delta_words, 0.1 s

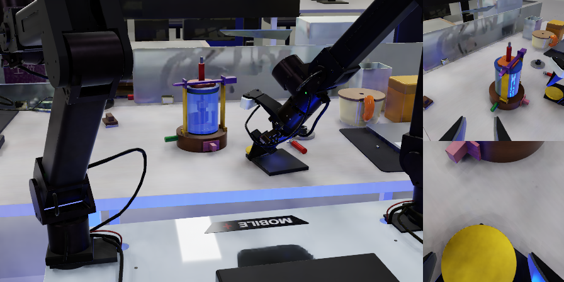R 111 414 1064, -51 80 31, 52 0 86, 79. L -209 190 991, 57 20 79, 81 0 -58, 24. Camera 437, 0 35 94, 100 -1 0

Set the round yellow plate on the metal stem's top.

R left 2 up 1 tipleft 1 open 1 L right 0 tipaway 0 open 1
